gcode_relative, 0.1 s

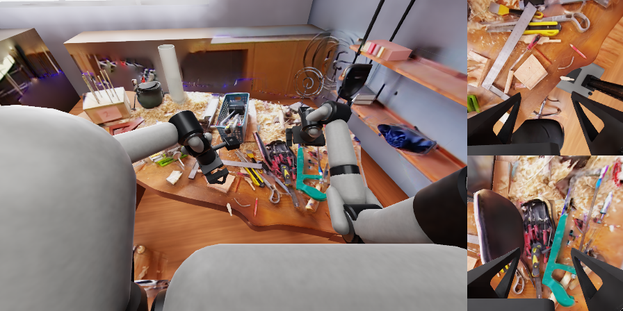R 592 -199 149, 46 0 -89, 0 -100 0, 89. L 453 117 139, 13 -27 -95, -89 -45 0, 89. Base. Camera 64 62 626, 69 0 -72, 0 -100 0

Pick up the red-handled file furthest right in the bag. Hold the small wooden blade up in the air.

T2 G91 G1 X0.0 Y0.0 Z0.0 A0.0 B0.0 C0.0 S90.0
